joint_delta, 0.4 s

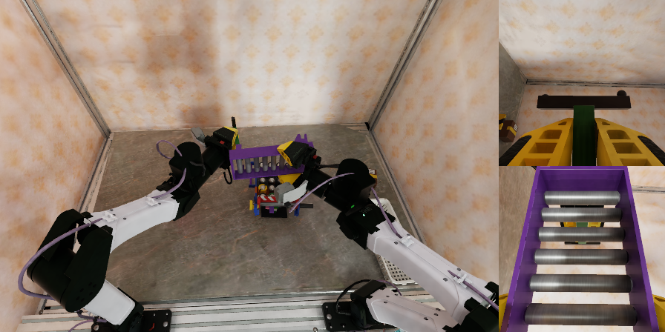R joints 25 60 39 18 -21 -95, 304 -94 319, 68 73 -4, -3 8 100, 88. L joints -30 91 55 40 3 -93, 410 26 311, 81 -59 6, -2 8 100, 16. Camera -119 16 833, 62 -4 -78, -5 -100 2

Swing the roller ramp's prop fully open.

R509503508508520497459 L496487506487464509484
